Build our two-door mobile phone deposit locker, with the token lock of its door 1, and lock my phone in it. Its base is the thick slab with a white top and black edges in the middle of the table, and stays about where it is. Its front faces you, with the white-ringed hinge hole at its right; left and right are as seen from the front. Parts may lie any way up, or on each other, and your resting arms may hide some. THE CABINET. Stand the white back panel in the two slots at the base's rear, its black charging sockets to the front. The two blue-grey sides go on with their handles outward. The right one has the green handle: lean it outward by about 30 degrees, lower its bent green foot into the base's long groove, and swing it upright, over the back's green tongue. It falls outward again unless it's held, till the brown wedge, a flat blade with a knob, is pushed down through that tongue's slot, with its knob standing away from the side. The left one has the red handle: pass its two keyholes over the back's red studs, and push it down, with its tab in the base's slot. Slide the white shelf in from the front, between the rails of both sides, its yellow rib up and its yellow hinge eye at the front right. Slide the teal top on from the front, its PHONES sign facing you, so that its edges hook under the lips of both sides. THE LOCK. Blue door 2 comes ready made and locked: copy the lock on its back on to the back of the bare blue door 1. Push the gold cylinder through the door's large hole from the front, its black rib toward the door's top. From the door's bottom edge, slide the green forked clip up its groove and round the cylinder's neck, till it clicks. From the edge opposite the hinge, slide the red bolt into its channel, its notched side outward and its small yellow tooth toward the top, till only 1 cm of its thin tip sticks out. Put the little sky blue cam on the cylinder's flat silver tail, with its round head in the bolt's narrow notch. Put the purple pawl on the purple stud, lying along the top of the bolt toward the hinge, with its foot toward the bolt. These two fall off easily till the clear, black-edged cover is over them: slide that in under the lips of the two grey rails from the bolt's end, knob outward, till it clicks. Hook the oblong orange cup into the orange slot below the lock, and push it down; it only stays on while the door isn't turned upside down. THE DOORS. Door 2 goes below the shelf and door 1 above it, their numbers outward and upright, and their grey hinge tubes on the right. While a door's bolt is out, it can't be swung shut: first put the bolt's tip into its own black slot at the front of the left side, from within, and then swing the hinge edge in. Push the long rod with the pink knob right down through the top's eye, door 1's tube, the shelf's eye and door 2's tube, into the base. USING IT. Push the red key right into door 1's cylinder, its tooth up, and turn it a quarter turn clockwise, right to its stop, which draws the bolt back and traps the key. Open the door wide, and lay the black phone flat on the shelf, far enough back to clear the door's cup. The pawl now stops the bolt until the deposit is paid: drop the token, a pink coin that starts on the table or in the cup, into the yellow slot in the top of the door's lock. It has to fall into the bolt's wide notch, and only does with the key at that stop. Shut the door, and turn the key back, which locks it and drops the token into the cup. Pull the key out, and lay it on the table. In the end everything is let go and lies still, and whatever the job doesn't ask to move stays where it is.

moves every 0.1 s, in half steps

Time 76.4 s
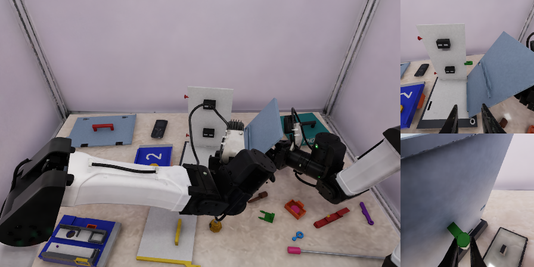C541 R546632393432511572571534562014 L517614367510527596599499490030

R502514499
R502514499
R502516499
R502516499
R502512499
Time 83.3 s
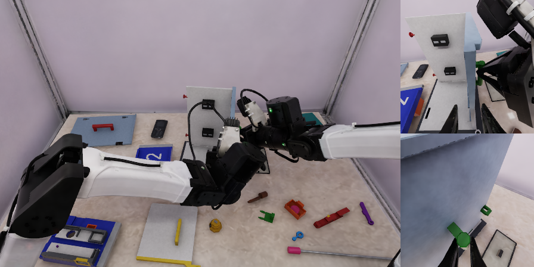C541 R528624395449549571580497560014 L516620376509529595599503490030

L509484524504502494500
L511480519505502491500
L511478515505502491500
L510474511505502491500
L510476511505502491500
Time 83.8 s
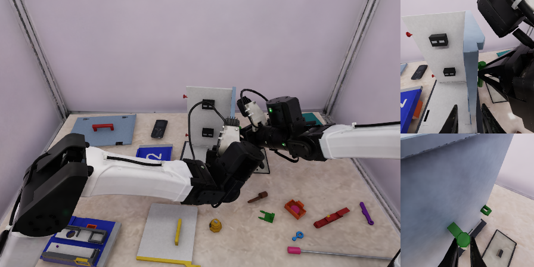C541 R528624395449549571580497560014 L516620378509529595599503490030

L508476512503502492500
L507478510503502492500
L507480510503500492500
L506480508504500494500
L506482504
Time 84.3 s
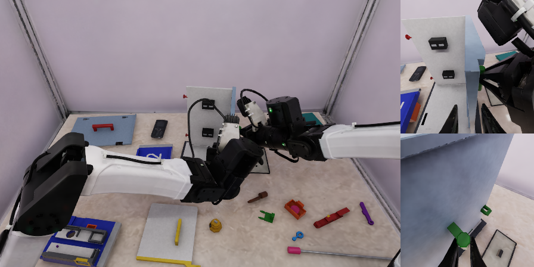C541 R528624395449549571580497560013 L517618379510528596599500489030

L504490500
hold
hold
hold
L499500498498500501470
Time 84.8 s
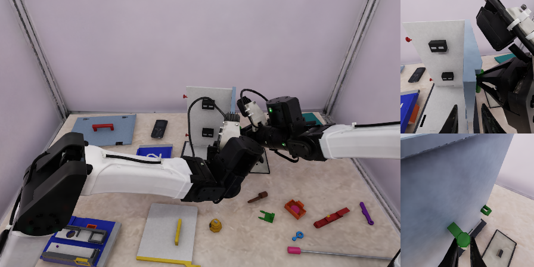C541 R528624395449549571580497560013 L517618379511527596599499489024

L499500498498500501470
L499502498498500501483
L499502498498500501495
L499502498498500501495
L499502498498500501495
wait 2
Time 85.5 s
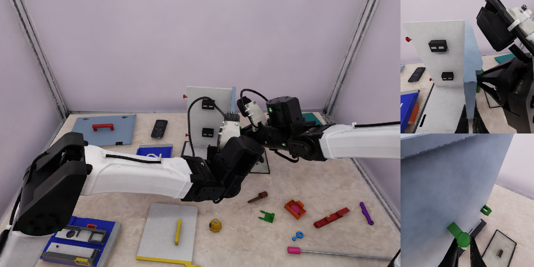C541 R528624395449549571580497560013 L517618379511527596599499489006

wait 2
R500502500
R502504499
R502504499
R501506497
R501506497
R501506497
R502506499
R501506497
R501506497
R501506497
R502506499
R502506499
R502506499
R501506497
R501506497
R501506497498500501520
R501506497498500501520
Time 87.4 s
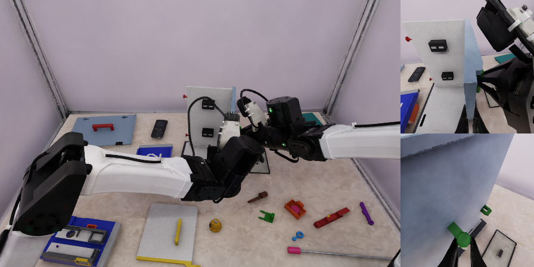C541 R529626394449551570580496560023 L517618379511528596599499489006

R501506497498500501518
R492474511504500509500
R484454518510502513500
R484454518511502515500
R483454519511500515500
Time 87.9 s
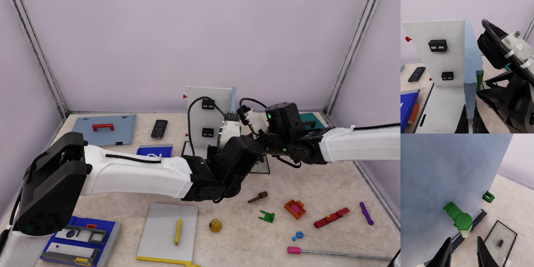C541 R530630392451555568579495561032 L517618379511528596599499489006

R484456518510502513500
R487464515507500510500
R493478508503500507500
R498494501
R501506497
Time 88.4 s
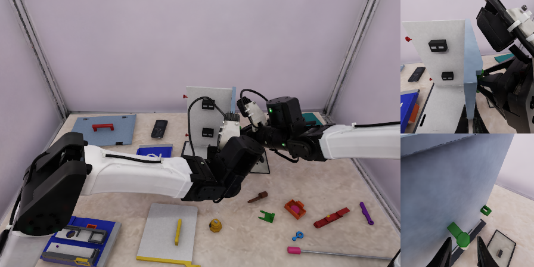C541 R528625395449548571580497560032 L517618379511528596599499489006

R503508496
R503508496
R503508496
R503508496
R501506497
R503508496
R503506496
R503506496
R514496482
R523486469
R535474457495502498500
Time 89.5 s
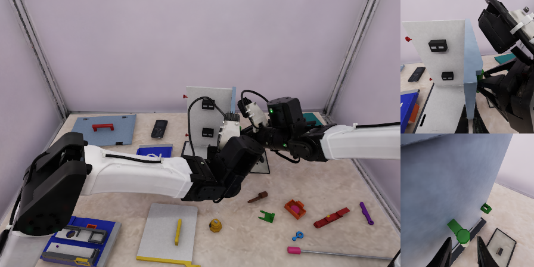C541 R529625394449550570580497560032 L517618379511528596599499489006

R544460448491504500500
R543460455479508503500
R539476462464512504500
R537496465452516505500
R533494467447518505500
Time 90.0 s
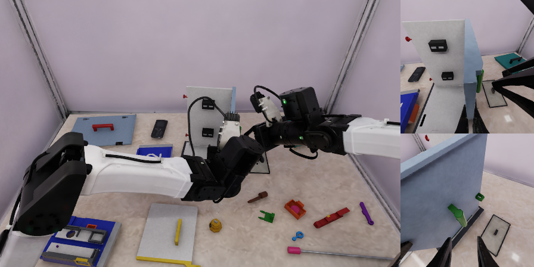C541 R536619388452558566583507555032 L517618379511528596599499489006

R532492461446520508500
R534496455446522508500
R534502451446522508506
R536504450446524508506
R534504451446526508500
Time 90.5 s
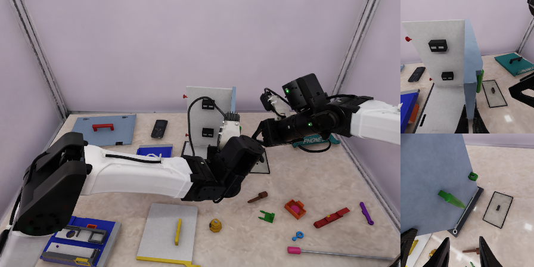C541 R541619383457574552589525538037 L517618379511528596599499489006

R533504452448528507500
R528510451447528505500
R528518451447530505500
R527524454446530503500
R526528457446532503500
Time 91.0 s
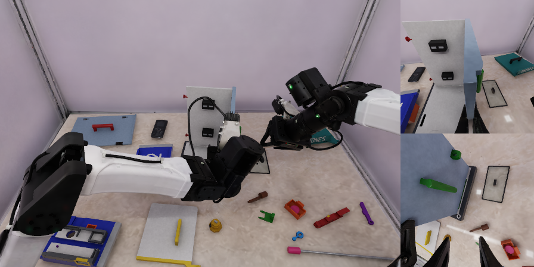C541 R546620377461584537592536514037 L517618379511528596599499489006

R523528459447534500500
R521526459450534501500
R520526462452536501500
R520526462452536501500
R518528467451538499500
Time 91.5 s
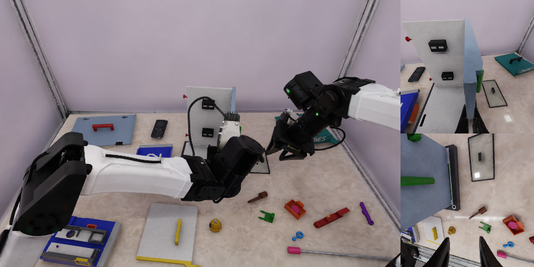C541 R550625372466592521591537484037 L517618379511528596599499489006

R516530468451538499500
R513532472453538498500
R513534472453540498500
R510534475454540497500
R510534478454540497500
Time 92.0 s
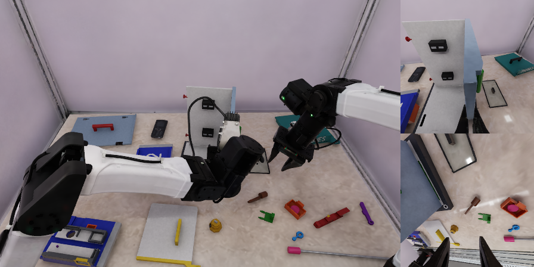C541 R552632370470595505585529455037 L517618379511528596599499489006

R507538481456542496500
R506540484456542496500
R505546487458544495500
R504548489458544495500
R502552495460544495500
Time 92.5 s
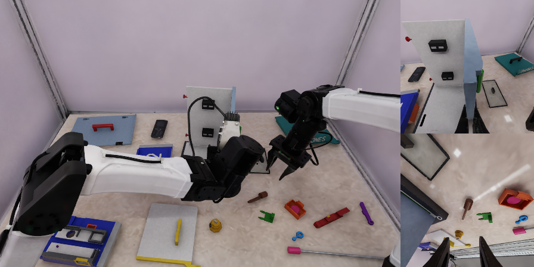C541 R552641370471595491570515431037 L517618379511528596599499489006

R501556497460544495500
R499538498470532497500
R495534498477526498500
R492526497484520499500
R489526496487516500500
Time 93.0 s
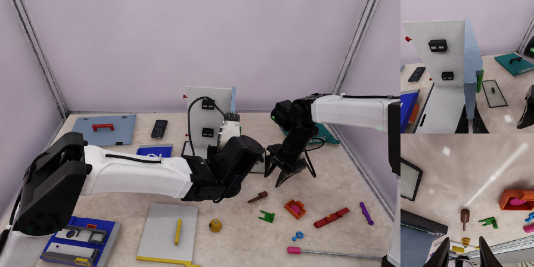C541 R552650371470594483557504418037 L517618379511528596599499489006

R493528494488512497500
R494528487488508497500
R494526483490504498500
R494526478490502498500
R496528473489500496500
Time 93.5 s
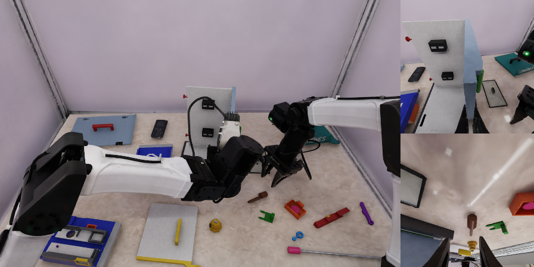C541 R551653374468594485552504415037 L517618379511528596599499489006

R498532468487500495500
R497532466487500495500
R497528466487498495500
R500522467487498495500
R501518469488498497500
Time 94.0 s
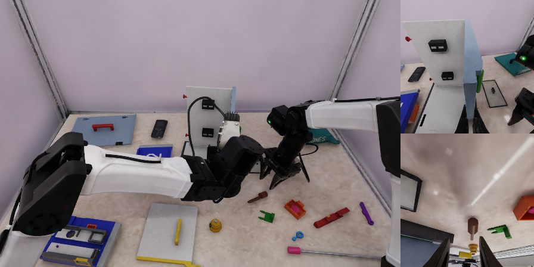C541 R550655373468594486552504415037 L517618379511528596599499489006

R503516468487498495500
R503516468487498495500
R504516467487498495500
R503514470487498495500
R505510473489498496500
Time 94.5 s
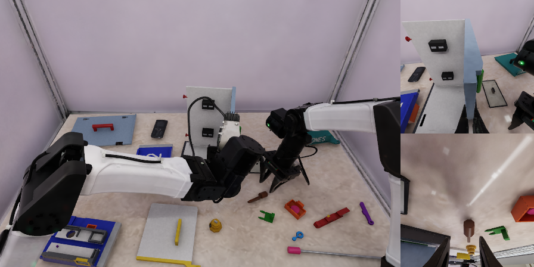C541 R550657371469594482552501415037 L517618379511528596599499489006

R503504483492500497500
R503500492
R503498496
hold
hold
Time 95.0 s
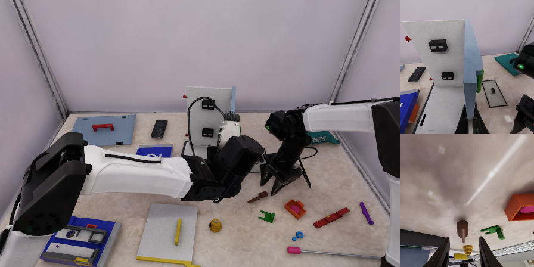C541 R550657369470593479552498415037 L517618379511528596599499489006

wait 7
R491508500
R486516498503502501500
R485518496
R483524497
R484522503
R486522504
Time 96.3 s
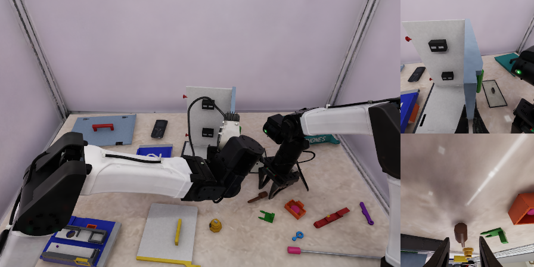C541 R549660368470593480552498414037 L517618379511528596599499489006

R487524501
R487526501
R487526501
R488522503
R492516502
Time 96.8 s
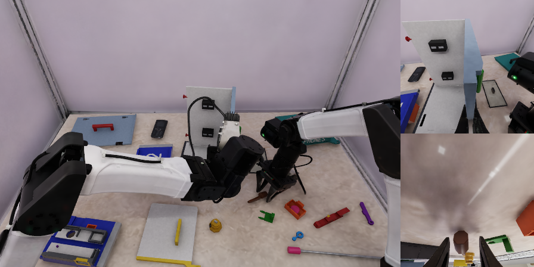C541 R548663367470593480551498414037 L517618379511528596599499489006

R493510503
R495508503
R495508503
R495508503
R496508500
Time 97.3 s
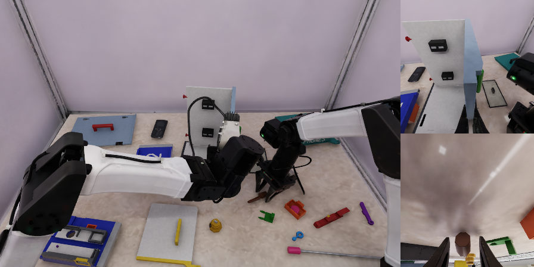C541 R547664368470593481551499414037 L517618379511528596599499489006

R497506499
hold
hold
hold
R501500502500500500462
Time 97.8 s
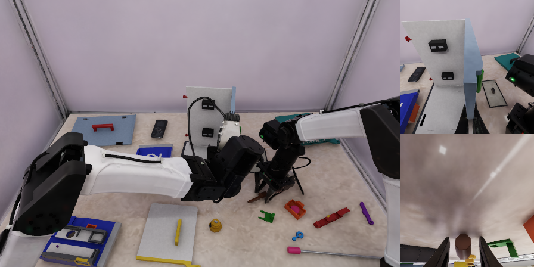C541 R547664368470593481552499414029 L517618379511528596599499489006

R500500500500500500462
R500500500500500500478
R500498500500500500483
R500498500500500500483
R500498500500500500483
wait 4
R500474500
R500448500
R501428506506494508490
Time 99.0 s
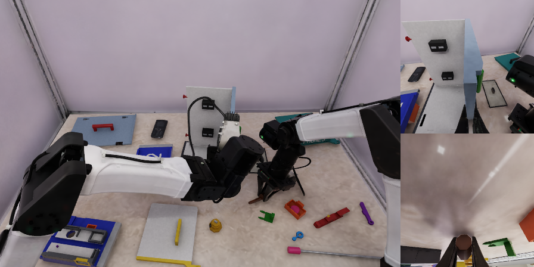C541 R547664367471593479552497414017 L517618379511528596599499489006

R497408521515486517490
R494408534526478528490
R491414542534470535490
R493426547538466538490
R492434548542462538490
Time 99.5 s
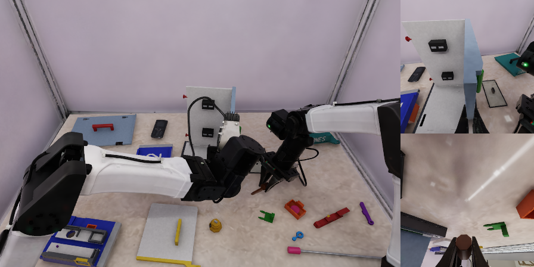C541 R547655370461591483560511421017 L517618379511528596599499489006

R488438550546460538490
R486436551549460539490
R485436549552460540490
R486440546553460537490
R487442544555462536490
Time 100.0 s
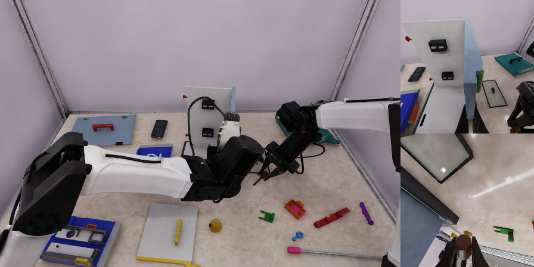C541 R546650376448585491570537438017 L517618379511528596599499489006

R487442544556462535490
R489440543558462535490
R491438546560462534490
R491438546561462531490
R490436544561464531490
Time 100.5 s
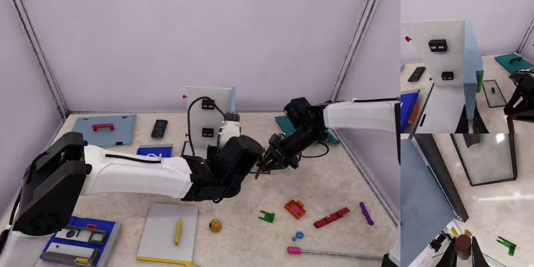C541 R545646382436577499571560463017 L517618379511528596599499489006

R489436543563464530490
R489434543565464529490
R492432544566466529490
R492430544568466528490
R494432543570466527490
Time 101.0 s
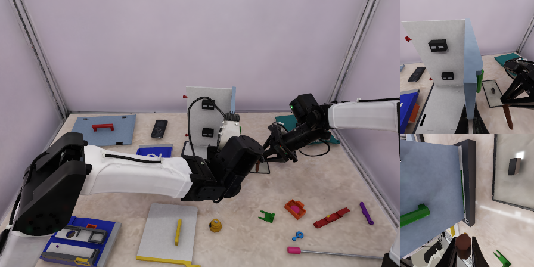C541 R544641388426567506566574492017 L517618379511528596599499489006

R493430541569466525490
R493432541571468524490
R493432541571468524490
R493432541571470524490
R495434540570470522490
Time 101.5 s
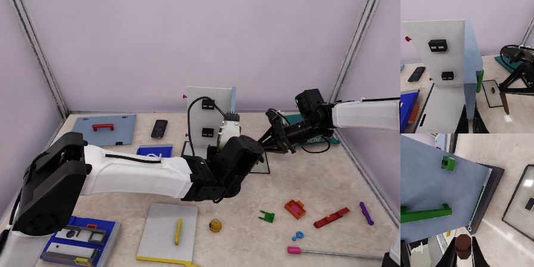C541 R544635393418555512557578525017 L517618379511528596599499489006

R496438539571470520490
R497440541571470520490
R498442543573472519490
R497442546573472519490
R495438546575474518490
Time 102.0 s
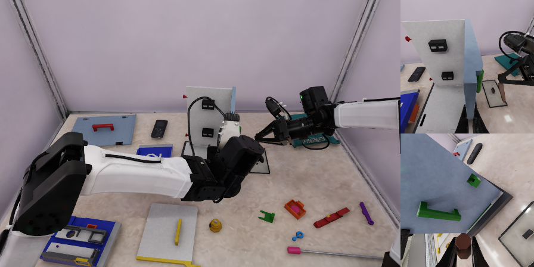C541 R544631397412544515545571554017 L517618379511528596599499489006

R495434546577474517490
R496430548578474516490
R497426550580474515490
R500426551580476515490
R501428548580476515490
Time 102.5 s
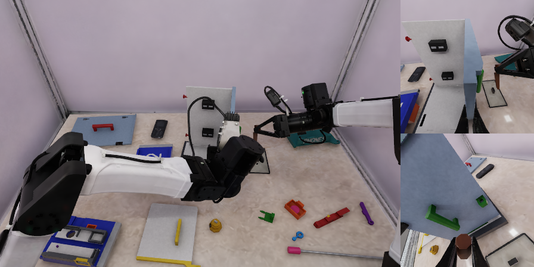C541 R543627403407534517533552579017 L517618379511528596599499489006

R500430547580478515490
R499430545579478514490
R501430544581478513490
R500430542581480513490
R495436540576482511490
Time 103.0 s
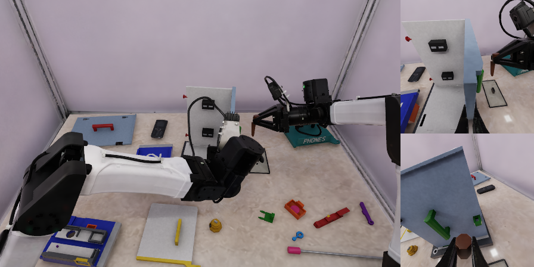C541 R542622409404523516522525594017 L517618379511528596599499489006

R487444535569484510490
R489450527556488507490
R485456520543490506490
R485462516534492506490
R480464514529494506490
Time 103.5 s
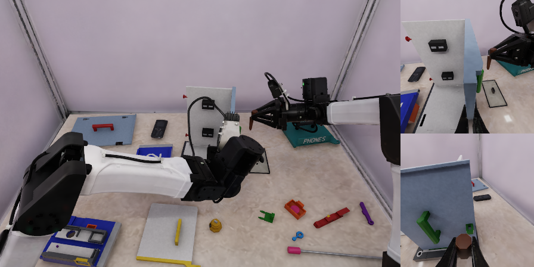C541 R541620413403518516518508598017 L517618379511528595599499489006

R477470513525494506490
R476470511522494505490
R477472513520496504490
R484472514517498503490
R489468514517500503490
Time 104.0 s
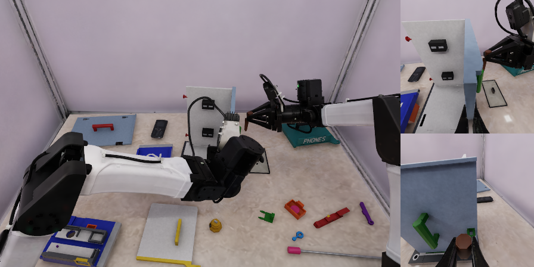C541 R537622412402517514515506599017 L517618379511528595599499489006

R494464516517500503490
R497464517517500503490
R497464517517500503490
R498466514517500503490
R499472512514500502490
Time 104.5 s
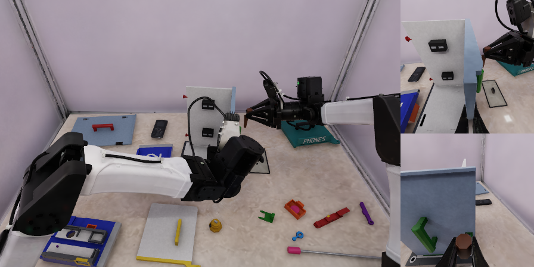C541 R537619413402516515515502599017 L517618379511528595599499489006

R499484507510500502490
R500490504507500501490
R501496502
hold
hold
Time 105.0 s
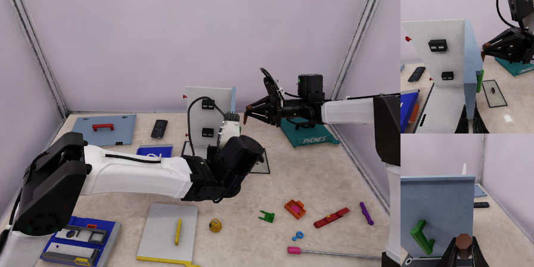C541 R537617414402514515515498599017 L517618379511528595599499489006

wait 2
R487502501
R475504503
R465504505
R460506505
R468506508
